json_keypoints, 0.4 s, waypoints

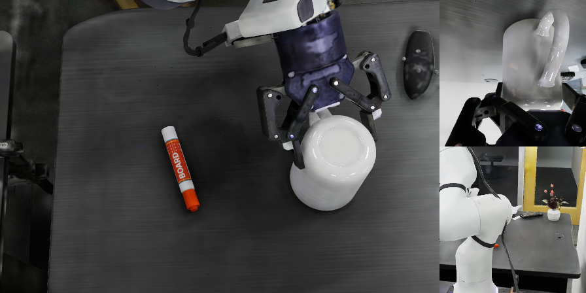R 626 28 89, 22 -75 -63, 96 28 1, 88. Camera 468 -200 760, 3 35 -94, 100 -7 1
{"arm": {"points": [599.6, 118.0, 164.3, 574.4, 13.1, 88.9, 678.1, 43.4, 89.6]}}

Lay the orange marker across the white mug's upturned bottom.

{"arm": {"points": [572.6, 152.9, 235.4, 544.0, 57.3, 149.7, 647.7, 87.3, 149.7]}}
